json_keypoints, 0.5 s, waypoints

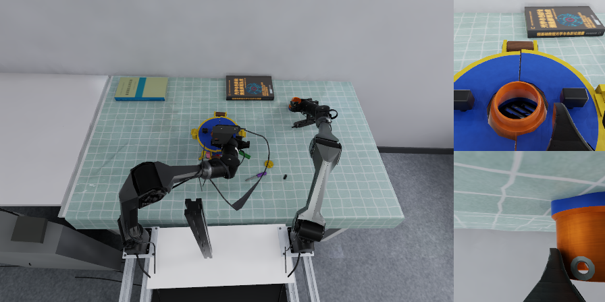R 659 -389 53, 82 28 -51, -32 95 0, 49. L 358 -41 188, 88 -7 -48, -8 -100 0, 34. Camera -194 -8 968, 52 -2 -85, -1 -100 2
{"right": {"points": [560.8, -422.0, 114.0, 669.7, -421.1, 53.1, 647.7, -356.1, 53.4]}, "left": {"points": [252.6, -33.3, 244.7, 355.8, -68.3, 187.6, 360.0, -14.5, 187.7]}}

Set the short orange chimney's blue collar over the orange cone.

{"right": {"points": [550.9, -424.3, 150.6, 652.9, -404.1, 89.5, 644.8, -379.2, 89.7]}, "left": {"points": [252.7, -33.3, 244.6, 355.9, -68.4, 187.5, 360.0, -14.3, 187.6]}}
